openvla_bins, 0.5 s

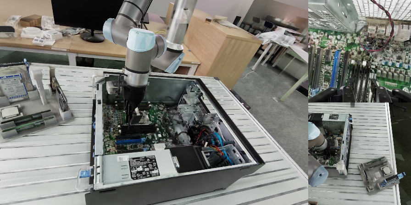R -91 77 592, -19 84 50, -39 -53 75, 32. Camera 506, 23 -74 -63

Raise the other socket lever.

128 128 129 128 128 128 94
